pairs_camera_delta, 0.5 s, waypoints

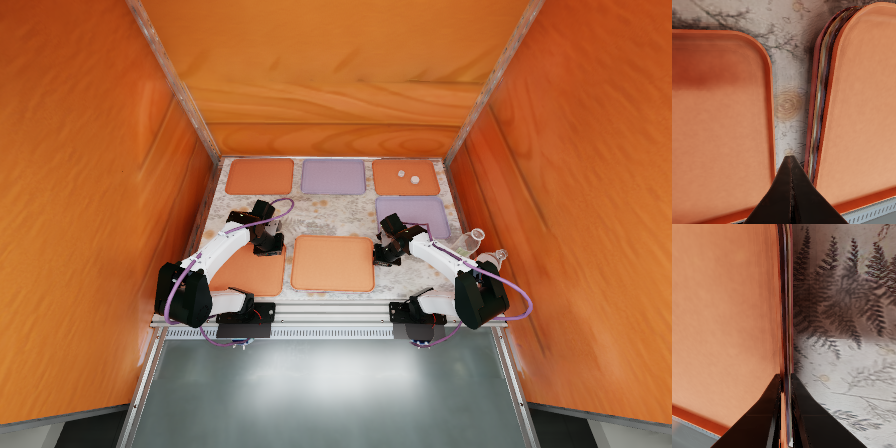R 149 145 944, -38 46 80, 93 22 31, 7. L -207 103 920, 27 44 86, 96 -15 -22, 0. Camera 944, 2 -50 -86

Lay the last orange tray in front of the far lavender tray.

R: position x=-1 y=-11 z=-20 rotation rx=+0.3 ry=-2.4 rz=+0.9 grip=-7 | L: rotation rx=+0.0 ry=-0.1 rz=-0.1
